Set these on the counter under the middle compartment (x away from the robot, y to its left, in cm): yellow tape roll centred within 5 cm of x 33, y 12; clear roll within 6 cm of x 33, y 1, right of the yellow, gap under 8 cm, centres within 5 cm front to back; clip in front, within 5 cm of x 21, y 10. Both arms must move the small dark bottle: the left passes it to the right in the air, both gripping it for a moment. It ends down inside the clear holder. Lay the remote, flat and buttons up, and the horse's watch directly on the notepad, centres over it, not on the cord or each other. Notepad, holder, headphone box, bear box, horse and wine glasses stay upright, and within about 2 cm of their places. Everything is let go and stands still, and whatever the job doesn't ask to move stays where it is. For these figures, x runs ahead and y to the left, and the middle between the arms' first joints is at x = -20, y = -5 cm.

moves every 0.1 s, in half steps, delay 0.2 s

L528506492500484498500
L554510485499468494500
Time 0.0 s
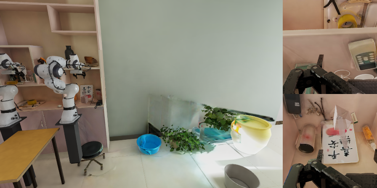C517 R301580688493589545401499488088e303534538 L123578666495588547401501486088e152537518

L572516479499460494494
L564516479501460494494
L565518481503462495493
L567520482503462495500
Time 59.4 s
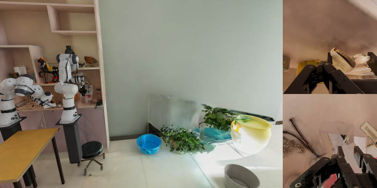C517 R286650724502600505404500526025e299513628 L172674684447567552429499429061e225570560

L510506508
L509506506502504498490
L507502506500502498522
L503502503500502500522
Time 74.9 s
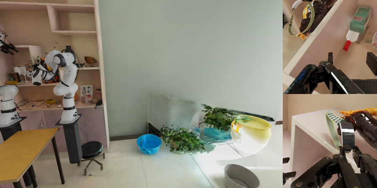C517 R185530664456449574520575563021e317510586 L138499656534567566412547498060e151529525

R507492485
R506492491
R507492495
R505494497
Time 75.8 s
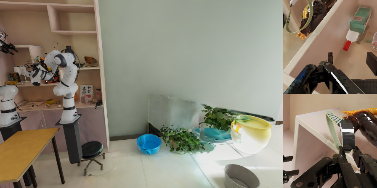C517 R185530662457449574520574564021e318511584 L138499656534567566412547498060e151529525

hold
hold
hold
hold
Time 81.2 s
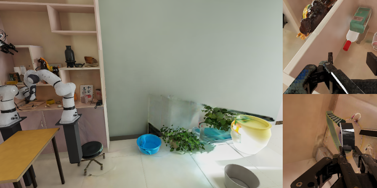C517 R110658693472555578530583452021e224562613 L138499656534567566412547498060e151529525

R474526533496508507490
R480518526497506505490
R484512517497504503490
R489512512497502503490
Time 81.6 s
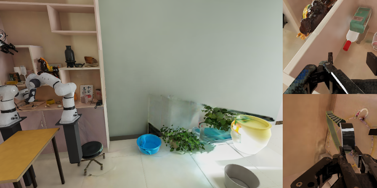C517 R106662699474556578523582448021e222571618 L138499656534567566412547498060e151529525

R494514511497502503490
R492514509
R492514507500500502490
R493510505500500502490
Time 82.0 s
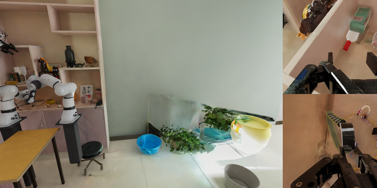C517 R104665701474557578520582446021e222576620 L138499656534567566412547498060e151529525

R497514503
R500520502
R500518500
R502512500498500500515
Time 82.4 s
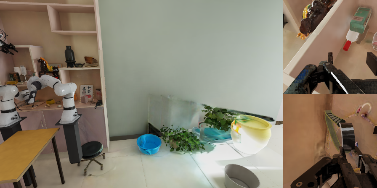C517 R103666702473557578519582446021e221579621 L138499656534567566412547498060e151529525

R502508500498500500515
R502508500500500500515
R500502498502500500507
hold
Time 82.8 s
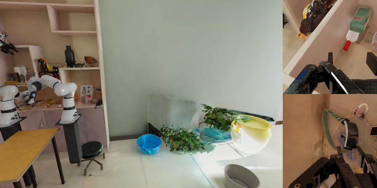C517 R104668702474558577519581445036e221580621 L138499656534567566412547498060e151529525

hold
hold
hold
hold
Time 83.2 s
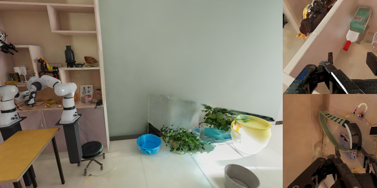C517 R104668702474557578519582446036e221580621 L138499656534567566412547498060e151529525

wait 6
R506494481
R513488460500498498500
R518470447510494492500
R517456450519490486500
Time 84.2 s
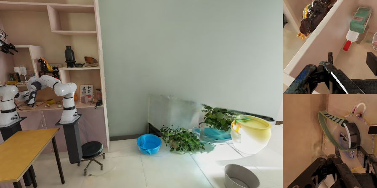C517 R104667698473557577519582446036e221576618 L138499656534567566412547498060e151529525

R516450456524488483500
R513448458525484481500
R513442460521480480500
R515442460517478479500
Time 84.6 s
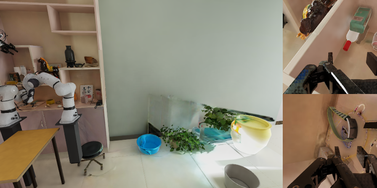C517 R107657689471548583534586463036e222565610 L138499656534567566412547498060e151529525

R515442460513476476508
R513442460513476476508
R513442460509474475511
R512442462505472475505
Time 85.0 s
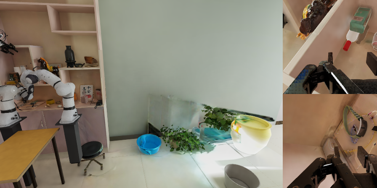C517 R109645680464543583553582480044e227553604 L138499656534567566412547498060e151529525

R514440464504472472508
R512438464504472472500
R511438459502474472508
R513436460500474471505
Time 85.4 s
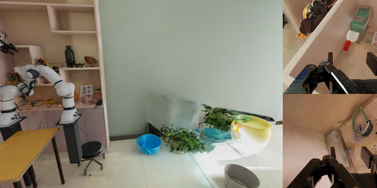C517 R111632672456547576571571497053e235540603 L138499656534567566412547498060e151529525

R514430462499476467510
R515430460501478467506
R512426462504484464510
R514424464506486462506
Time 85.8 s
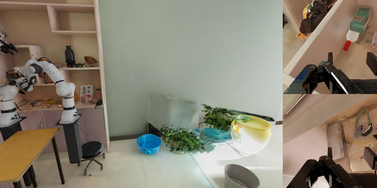C517 R113615663455557568585551513064e245529604 L138499656534567566412547498060e151529525

R510422472506488462510
R508420481506490462506
R504426501508490463506
R498428510508488463500
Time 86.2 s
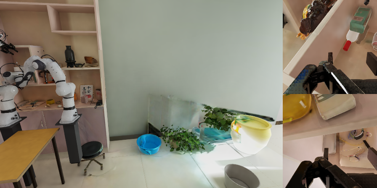C517 R115599659465564568594526524075e251524604 L138499656534567566412547498060e151529525

R494440527507482469500
R492448537504478474500
R487460550500470480500
R484464554498466481500
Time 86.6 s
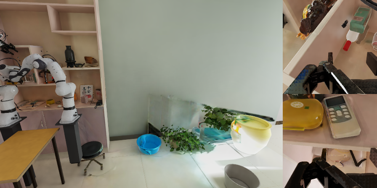C517 R115587664470566568593506535077e251523606 L138499656534567566412547498060e151529525

R491482531498478491500
R497496503498494498500
R498506483
R499498494
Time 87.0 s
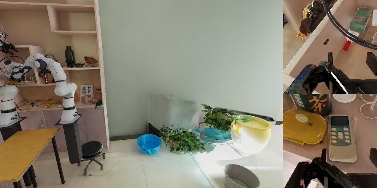C517 R113583671465569563587500549077e252523610 L138499656534567566412547498060e151529525

R501496506
hold
hold
hold
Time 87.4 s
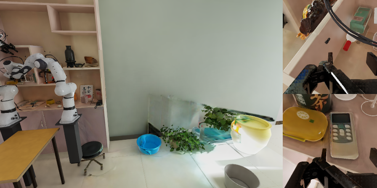C517 R113583671465569563587500549077e252523609 L138499656534567566412547498060e151529525

hold
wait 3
R493514515
R486524526
R484526527
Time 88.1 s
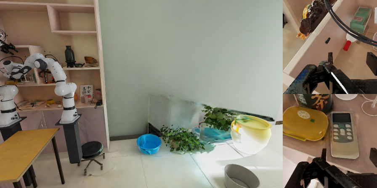C517 R113583671465569563587500549077e251524610 L138499656534567566412547498060e151529525

R486518519
R491510512
R491512512
R491514512
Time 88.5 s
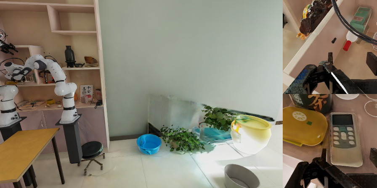C517 R110588676465569563587499549077e248527612 L138499656534567566412547498060e151529525

R494506507
R497504505
R496506507
R494510511
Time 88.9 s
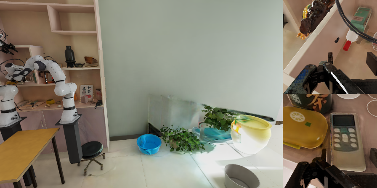C517 R109590678465569563587500549077e246528613 L138499656534567566412547498060e151529525

R492510510
R495504505500500500464
R498500502500500500464
R500498500500500500466
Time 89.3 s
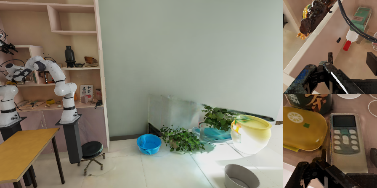C517 R108592679465569563587500549074e246529613 L138499656534567566412547498060e151529525

R500500500500500500477
R500500500500500500481
R500500500500500500481
R500500500500500500482
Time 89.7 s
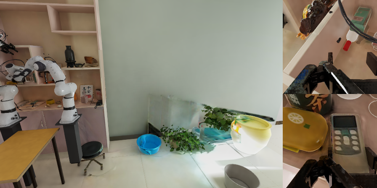C517 R108592679465569563587500549059e247528613 L138499656534567566412547498060e151529525

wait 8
R513484486503500503490
R526468475507500504490
R539464461517496506490
R542474458521492507490
R536494448523484507490
R533496444523478505490
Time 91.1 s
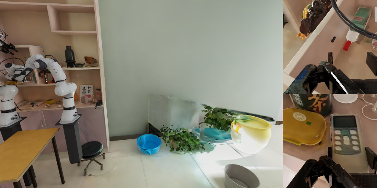C517 R115586671460560569585497553059e254522609 L138499656534567566412547498060e151529525

R522498437522472501490
R514506435521470496490
R499514436516468491490
R493520437514468491490
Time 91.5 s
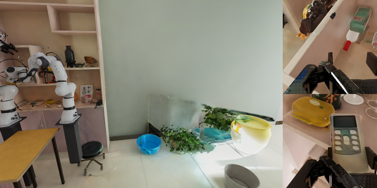C517 R118586659448552568574488566059e261517605 L138499656534567566412547498060e151529525

R488530444511470488490
R484538451509472488490
R477550462503476488490
R473556472500480490490
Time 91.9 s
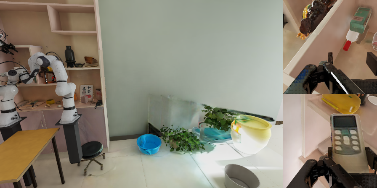C517 R116593647438552559556476579059e261517605 L138499656534567566412547498060e151529525

R476556480500482490490
R475558491500488492490
R477560501497494495490
R476564507495498495490
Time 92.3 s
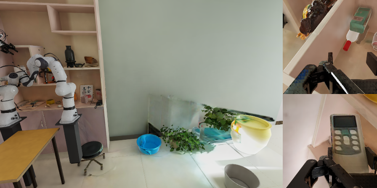C517 R112605643436557551544472585059e255521606 L138499656534567566412547498060e151529525

R477562511493502496490
R480558518494506499490
R481560520494506501490
R482562525492508500490
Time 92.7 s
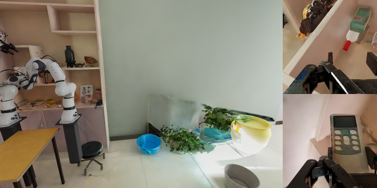C517 R108621646439561550545475586059e246529609 L138499656534567566412547498060e151529525

R483558531491508502490
R485556532491510502490
R487556532491512502490
R487556534493514503490
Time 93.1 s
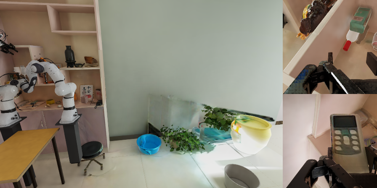C517 R105634652442564550551480584059e239536611 L138499656534567566412547498060e151529525

R486556536493514505490
R488556536491516504490
R489556541491516504490
R489552541491516504490
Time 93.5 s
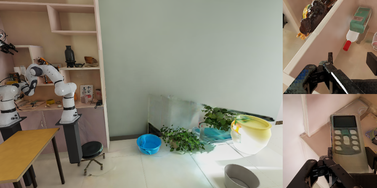C517 R104645659446566552559486579059e233544614 L138499656534567566412547498060e151529525

R490554539493518505490
R491554541493520505490
R489552541492518507490
R491528523495510505490
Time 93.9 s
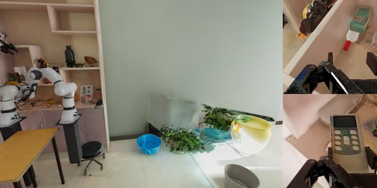C517 R103657668452568556570492571059e229553618 L138499656534567566412547498060e151529525

R493524521495508503490
R496522518495510503490
R497534524495512503490
R496530520495508503490
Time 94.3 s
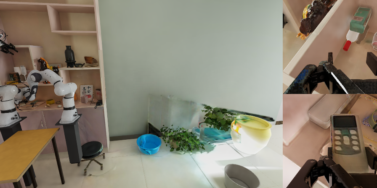C517 R102664673454569557575496566059e226560620 L138499656534567566412547498060e151529525

R495516515497506503490
R496508509
R497510505498504500490
R497510503
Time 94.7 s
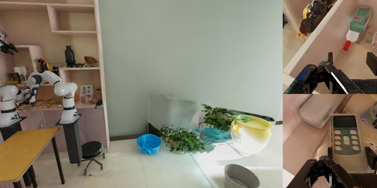C517 R102669676456569557578499562059e225564622 L138499656534567566412547498060e151529525

R497512503
R499514506500502502490
R499512506
R497508505
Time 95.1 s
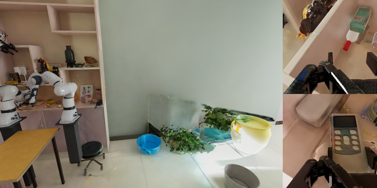C517 R102671677457570557579499561059e225567623 L138499656534567566412547498060e151529525

R496502501500502502522
R498500502500502502522
R500500500500500502522
R500500500500500500513
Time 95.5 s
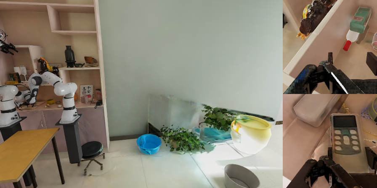C517 R101673677457569558580499560068e224568623 L138499656534567566412547498060e151529525

hold
hold
hold
hold
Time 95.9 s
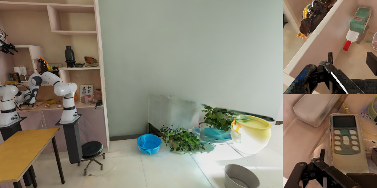C517 R101673677457569558580499560081e224568623 L138499656534567566412547498060e151529525

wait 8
R509484488
R520466476
R531444460
R539434453
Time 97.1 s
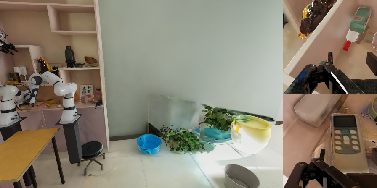C517 R103668674457569557579500561081e226562621 L138499656534567566412547498060e151529525

R538440459
R531448468
R517476487
R507496497
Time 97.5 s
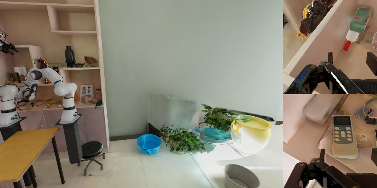C517 R108657667457569558580499561081e230551618 L138499656534567566412547498060e151529525

R502508502
hold
hold
hold
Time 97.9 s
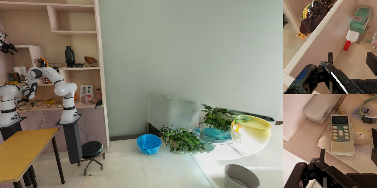C517 R109656666457569558580499560081e231548617 L138499656534567566412547498060e151529525

hold
hold
hold
hold
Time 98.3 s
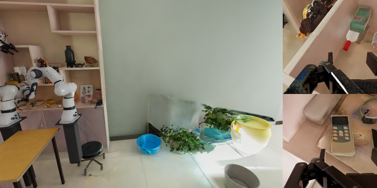C517 R109656667457569558580499560081e231548617 L138499656534567566412547498060e151529525

hold
hold
hold
hold
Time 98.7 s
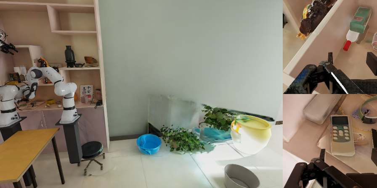C517 R109656667457569558580499560081e231548617 L138499656534567566412547498060e151529525

hold
hold
hold
hold
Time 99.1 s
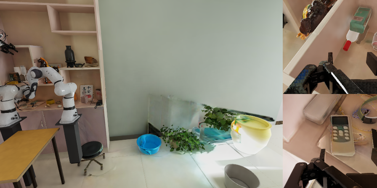C517 R109656666457569558580499560081e231548617 L138499656534567566412547498060e151529525

done
